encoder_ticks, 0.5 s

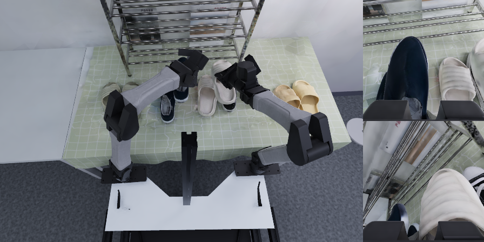R joints 17 77 47 7 2 58, 389 -145 182, 89 24 -40, -18 -61 -77, 9. L joints -47 111 101 -44 -28 -30, 367 -9 169, 70 -7 -71, -13 -99 -3, 8. Camera -190 43 879, 45 -1 -89, -5 -100 -1
2245,2921,2578,2127,2071,2707,9,1509,3308,3199,1552,1729,1709,8

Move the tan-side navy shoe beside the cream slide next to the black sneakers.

2151,2837,2523,2113,1982,2670,0,1489,3406,3311,1527,1677,1669,0
